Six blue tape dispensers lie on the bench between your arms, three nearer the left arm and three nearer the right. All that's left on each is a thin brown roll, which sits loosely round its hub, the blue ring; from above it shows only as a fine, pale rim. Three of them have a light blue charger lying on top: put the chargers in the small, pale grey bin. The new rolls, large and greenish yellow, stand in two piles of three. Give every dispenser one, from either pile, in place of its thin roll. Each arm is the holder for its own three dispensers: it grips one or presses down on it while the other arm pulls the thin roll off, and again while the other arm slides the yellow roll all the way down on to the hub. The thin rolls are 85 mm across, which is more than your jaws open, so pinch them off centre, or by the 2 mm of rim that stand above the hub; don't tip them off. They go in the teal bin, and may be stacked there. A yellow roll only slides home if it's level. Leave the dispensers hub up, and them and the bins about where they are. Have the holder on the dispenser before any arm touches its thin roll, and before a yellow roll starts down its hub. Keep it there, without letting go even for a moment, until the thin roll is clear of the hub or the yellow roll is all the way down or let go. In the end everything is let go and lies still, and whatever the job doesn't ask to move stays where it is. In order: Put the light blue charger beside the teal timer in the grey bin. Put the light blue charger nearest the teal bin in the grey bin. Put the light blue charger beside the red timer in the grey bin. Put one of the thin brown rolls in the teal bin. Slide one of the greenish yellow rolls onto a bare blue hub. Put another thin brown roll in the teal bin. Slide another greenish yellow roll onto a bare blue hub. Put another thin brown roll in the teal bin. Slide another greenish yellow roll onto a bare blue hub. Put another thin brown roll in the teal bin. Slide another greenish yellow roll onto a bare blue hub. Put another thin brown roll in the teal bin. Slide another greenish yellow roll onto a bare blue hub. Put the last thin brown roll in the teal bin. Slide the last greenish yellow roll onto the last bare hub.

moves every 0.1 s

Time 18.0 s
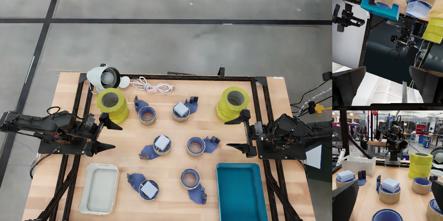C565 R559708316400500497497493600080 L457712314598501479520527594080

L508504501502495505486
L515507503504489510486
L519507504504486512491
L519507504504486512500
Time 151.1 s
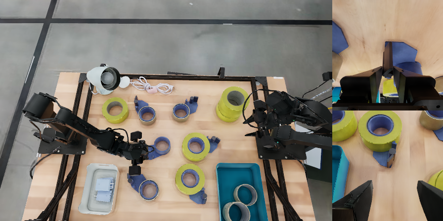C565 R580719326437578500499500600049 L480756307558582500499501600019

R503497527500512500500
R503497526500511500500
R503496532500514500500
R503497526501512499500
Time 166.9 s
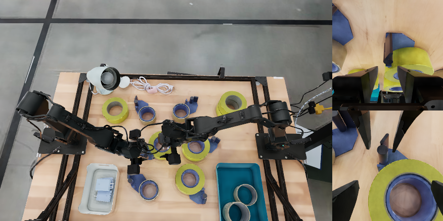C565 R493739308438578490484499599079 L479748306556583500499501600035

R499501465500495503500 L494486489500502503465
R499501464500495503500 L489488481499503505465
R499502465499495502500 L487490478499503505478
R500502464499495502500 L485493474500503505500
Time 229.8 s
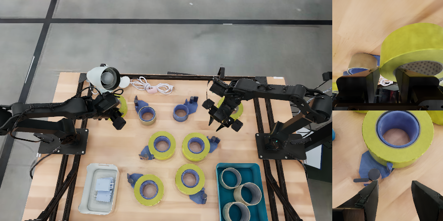C565 R553739333464584459425500566036 L448745356544582536435501576026

R486499528499510500500
R483500536500512501500
R489500523500507501500
R488499522500507501500
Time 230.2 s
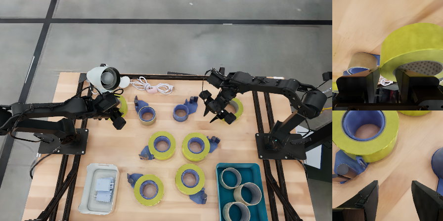C565 R548739343459584464434500575036 L448745356544582536435502576026

R486499528499510501500
R484499535499512501500
R489500523500508500500
R489500521500508500500
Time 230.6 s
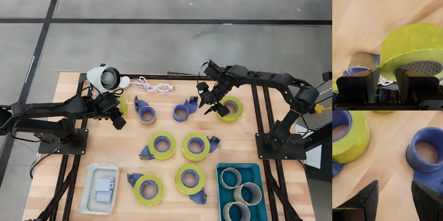C565 R542739354454583469444500583036 L448745356544582536435502576026

R486501528500510501500
R484500535499512501500
R489500523500508501500
R490502520500507501500
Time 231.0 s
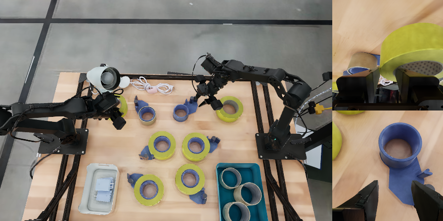C565 R536740364449582475456500590036 L448745356544582536435502576026

R489505520500507501500
R490504522500507501500
R492502518500507501500
R493502513500505500500
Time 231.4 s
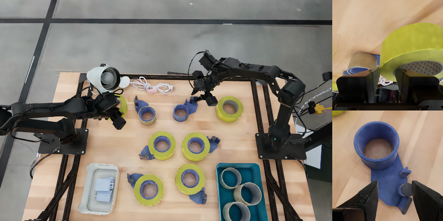C565 R533742372446582480465500593036 L448745356544582536435502576026

R496502508500503500500
R497504505500502500500
R498506505500503500500
R499506505
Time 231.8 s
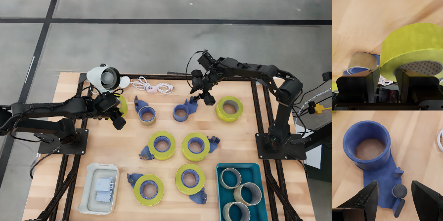C565 R531744374446582481468500595036 L448745356544582536435502576026

R499505504500502500500
R499504504
R499505503500502500500
R499504504500503500500
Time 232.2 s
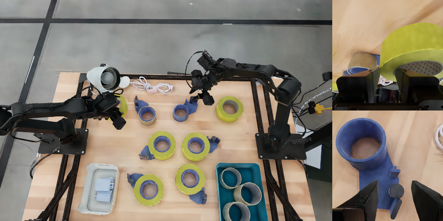C565 R531745375445582483470500595036 L448745356544582536435501576026

R499504503
R500502502
hold
hold
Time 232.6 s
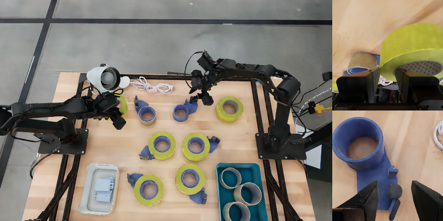C565 R531746376445582483471500596036 L448745356544582536435501576026

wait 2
R499509500 L503489500500502500490
R499516502501500501500 L505479500500503500490
R500519501 L517476498500505499490
R500518499 L527480497500505500490
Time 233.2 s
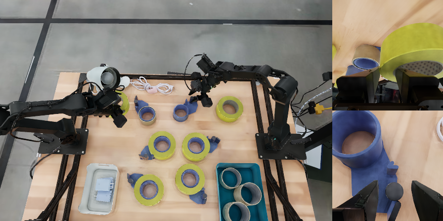C565 R530752376444582484472499596036 L452738356546582534439502579026

R500513500 L526485497500505500490
R500506499 L527491497500504500490
L532494497500505500490
L535495496500506500490
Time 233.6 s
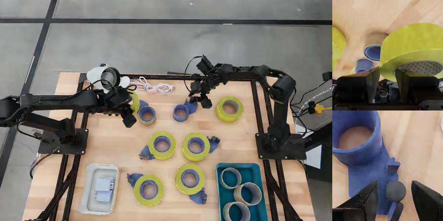C565 R530754376444582484472499596036 L465734355548582531445501583026

R500500500500500500464 L536496498500505500490
R500500501500500500464 L537499497500505500490
R500500500500500500476 L536499497500505499490
R499499500500500500482 L536500497500506499490
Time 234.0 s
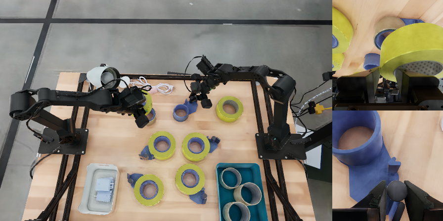C565 R530754376445582484472499596019 L479734354551582527451501587026

R500500500500500500482 L536501496500506500490
R500499500500500500482 L536501496500505500490
L536500497501505500490
L536502497500505500490
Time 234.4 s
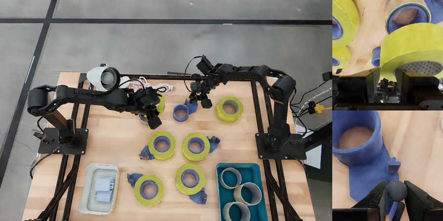C565 R530754376445582484472500596019 L493734353552582524457501590026

L536501497500506500490
L536502496500506500490
L536502497500505500490
L535502497500505500490
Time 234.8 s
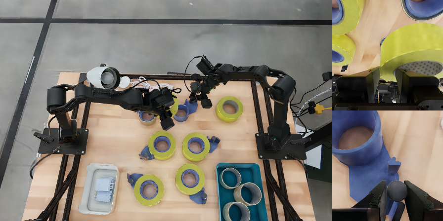C565 R530754376445582484472500596019 L508736352554582520464501593026

L533501497500505499490
L528503497500504499490
L522503498500503500490
L518502497500503500490
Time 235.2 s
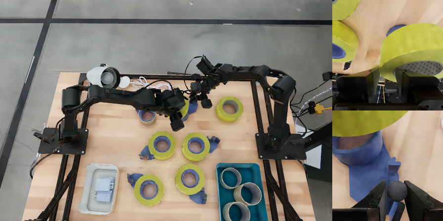C565 R531754376445582484472500596019 L518737351555582517469501595026

L514502498500503500490
L509500500
L506502499
L505503499
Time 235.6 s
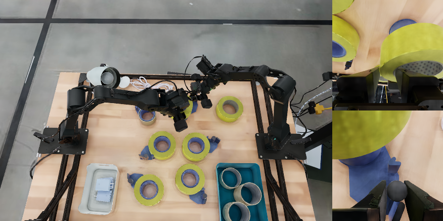C565 R530754376445582484472500596019 L522738351555582516471501596026

L505504499500501500490
L505504500
L505503499500502500490
L504503499
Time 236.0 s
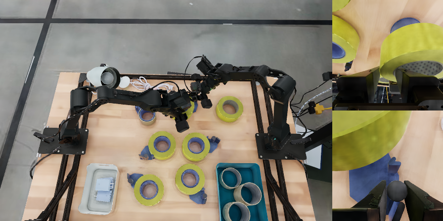C565 R530754376445582484472500596019 L524740351555582515473501596026

L504503499
L503503499
hold
hold
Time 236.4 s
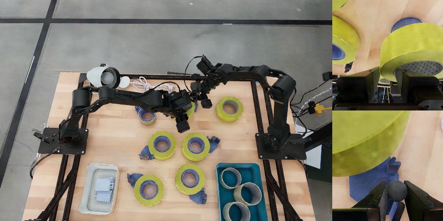C565 R530754376445582484472500596019 L524741351555582515473501596026

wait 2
L500501499
L500501498501501500490
L499501498
L498502498
L499507499
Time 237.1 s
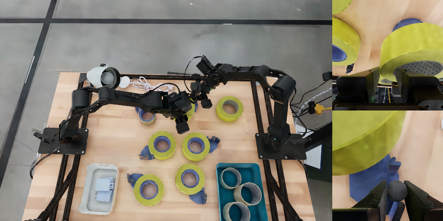C565 R530754376445582484471500596019 L524742350555582515474500597026

L499512500
L499515501
L500512501
L499511500
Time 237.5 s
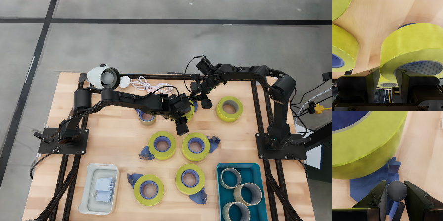C565 R530754376445582484471500596019 L524746350555582515474500597026

L500505500
L500505499
L500504499
L500505500
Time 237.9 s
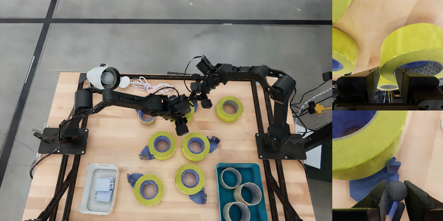C565 R530754376445582484471500596019 L524748350555582515474500597026

L500506500
L499506500
L500505500
L500503500
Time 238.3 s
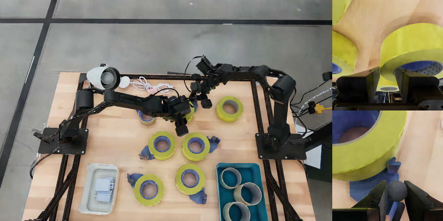C565 R530754376445582484471500596019 L524750350555582515474500597026

hold
hold
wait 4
L499501500500500500514
L500500500500500500511
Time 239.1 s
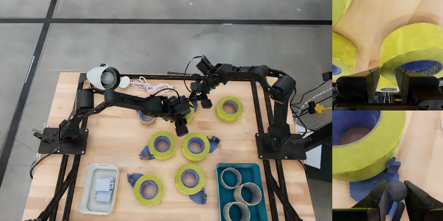C565 R530754376445582484471500596019 L524750350556582515474500597031

L500500500500500500509
hold
hold
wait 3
R500500501501500500518
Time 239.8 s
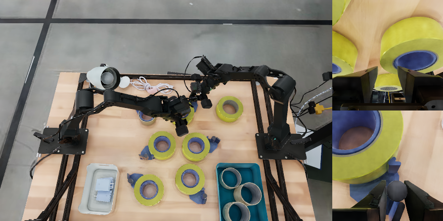C565 R530754376445582484471500596019 L524750350556582515474500597035

R500501500500500500518
R500501500500500500516
hold
hold
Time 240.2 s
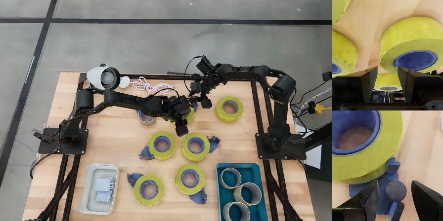C565 R530754376445582484471499596036 L524750350556582515474500597035

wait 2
L499491500500501501500
L499481500
R501490500 L491477504500505501464
R501480500 L482478508500509501464
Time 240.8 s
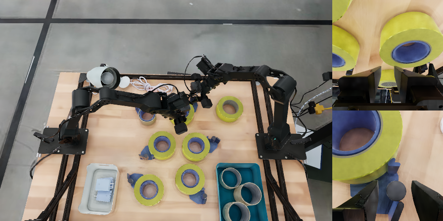C565 R530752376445582484471499596036 L522744351555583512478500598012

R498477499 L472487511500511502478
R495481498500501501500 L468494513500511503500
R494483497500502501500 L465497514500511503500
R486487493499503502540 L466497514500511502500
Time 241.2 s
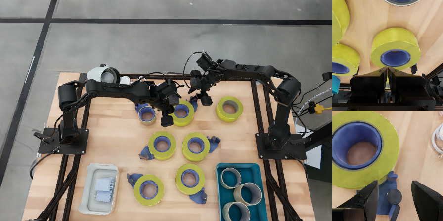C565 R528745375443581485473499596041 L509740356553585503494500600000

R478490489499504503540 L466500514500511502500
R474492486499504503532 L465501514500511503500
R483494492500503502513 L478499509500507502500
R480496491499503502500 L478500508501507502500
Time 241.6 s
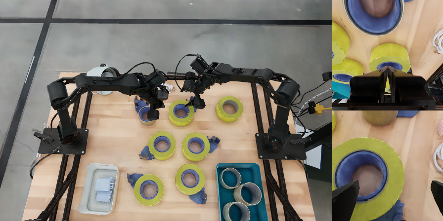C565 R520742371440579487477499597079 L498740361551586496507500600000

R473499487499504502500 L472500510501509502500
R466498482499505503500 L465501515501511502500
R479498489500504502500 L478501509500507501500
R479500490500503502500 L479501509500507501500
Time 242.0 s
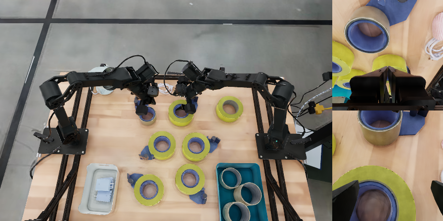C565 R509741366437577490483499599079 L487740365548587491518500598000

R473500488499504503500 L472501511501509502500
R467501483499505503500 L465502515501511503500
R478500489499504502500 L477502509501507502500
R481501491500503502500 L481503508501507501500
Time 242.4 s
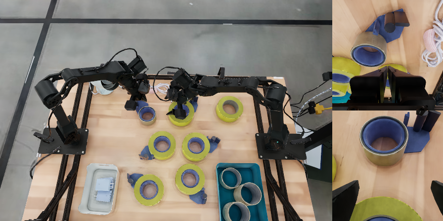C565 R499742361434575493488499599079 L476741370544589486530501595000

R480502491500503502500 L480504508501507502500
R479503489499503502500 L478504510501507502500
R482502491499502502500 L482504507500505502500
R487503494500502502500 L487503506500504501500
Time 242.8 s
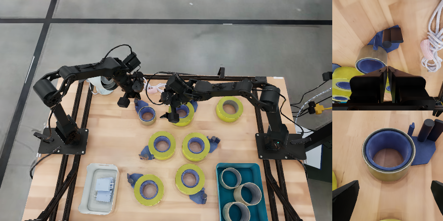C565 R492743358432573495492499600079 L469742373540590483538501593000

R492501497 L492502503
R495503498 L495504502501503500500
R495505498500501500500 L496505502
R496506498499502500500 L496506502500502500500
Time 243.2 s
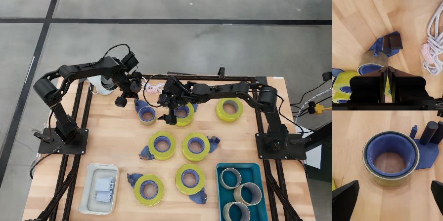C565 R489745356432573496493498600079 L466744374539590482541501591000

R496505498 L497505501500502500500
R496504498 L497504501
R497504499500501501500 L497505502500502501500
R497504499 L497504502
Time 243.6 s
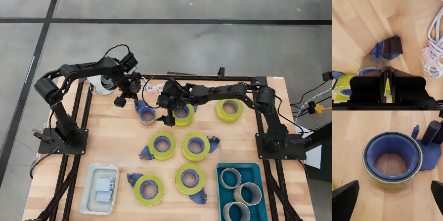C565 R488746356431572497495499600079 L465746374538590481543501590000

R497503499 L497503502500502500500
R498501500 L498502501
hold
hold
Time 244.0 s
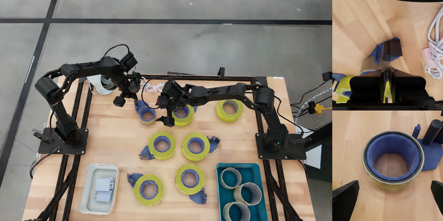C565 R488747356431572497495499600079 L465746375538590480545501589000

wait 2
L500505500500499500500
L500509500500498500500
L499510500500497500500
L500506500
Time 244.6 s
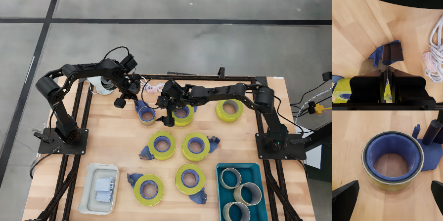C565 R488747356431572497495499600079 L464749375539590481542501591000

L500505500
L499505500
L499505500
L499504499
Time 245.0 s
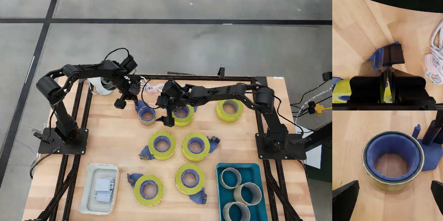C565 R488747356431572497495499600079 L464751374539590481542501591000

L498505498
L498506499
L499505498
L499504499
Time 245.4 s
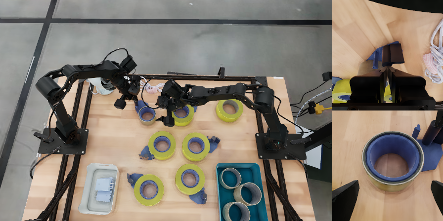C565 R488747356431572497495499600079 L465751375541589482542500591000

L498505499
L498504499
L498504498
L498505499
L498504499
L497504498
L498505499
L498504499
L497504499
L497505499
L498505499
L498505498
L497504499
L497505498
L498504499
L498504499
L498505498
L497505499
L498504499
L498504499
L497504499
L498504499
R494506500 L498504499
R488512499500500501500 L498504499
R484514499 L498505498
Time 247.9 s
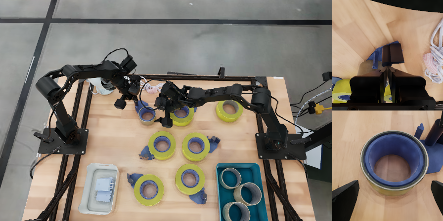C565 R485750355430572497495499600079 L465751375541589482542499591000

R484513500 L497505499
R490508500 L497505498
R497503500 L498505498
L498504498
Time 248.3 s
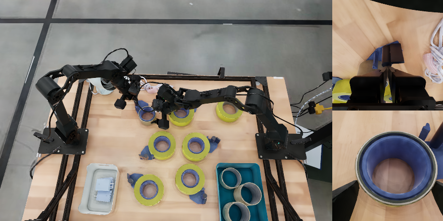C565 R482753355430572497495499600079 L465751375541589482542499591000

L497504499
R500500499500500500460 L497504499
R500500500500500500460 L498505498
R500500500500500500460 L498504499
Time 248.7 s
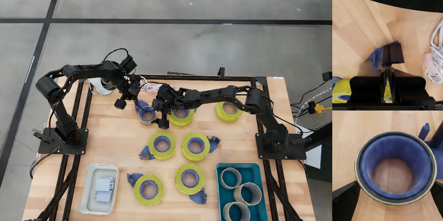C565 R482753355430572497495499600076 L465751375541589482542499591000

R500500500500500500460 L497504499
R500500500500500500460 L498505498
R500491500 L498505498
R500484500 L498504499
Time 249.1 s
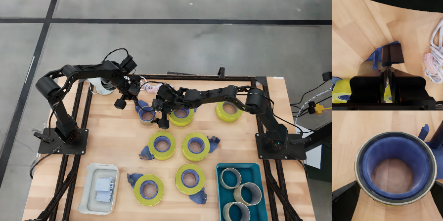C565 R482752355430572497495499600076 L465751375541589482542499591000

R500479500 L497504499
R500479500 L497505499
R501479500 L497505499
R500479500 L498505498
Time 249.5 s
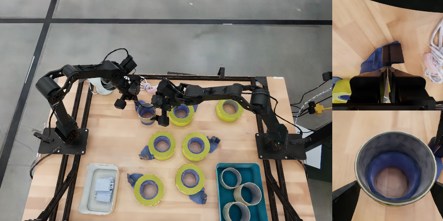C565 R482743355430572497495499600076 L465751375541589482542499591000

R500479500 L498504499
R501480500 L497504499
R500487499 L498504499
R499495499 L498504499
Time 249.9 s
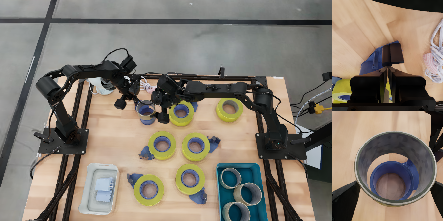C565 R482737355430572497495499600076 L465751375541589482542499591000

R500501499 L498504498
L498505499
L497505499
L498504498
L498504498
L497505499
L497505499
L497504499
L497504499
L497505499
L498504498
L497505498
L498504499
R510499493500498500490 L498504498
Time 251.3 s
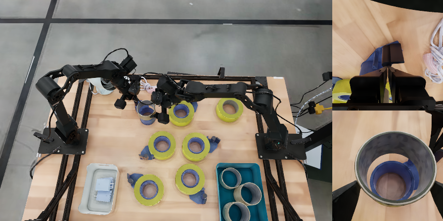C565 R482737355430572497495499600076 L465751375541589482542499591000

R519498486500495500490 L498505498
R526499479500493499490 L497505499
R528497477500492500490 L497504499
R528498478500492500490 L498504498
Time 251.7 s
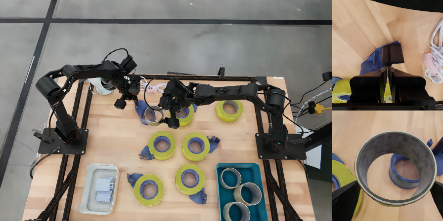C565 R492736347431572491486500599076 L465751375541589482542499591000

R528498478500491500490 L498504499
R529497476501491500490 L497505499
R528496478501492500490 L498505499
R527496478500492500490 L497505499
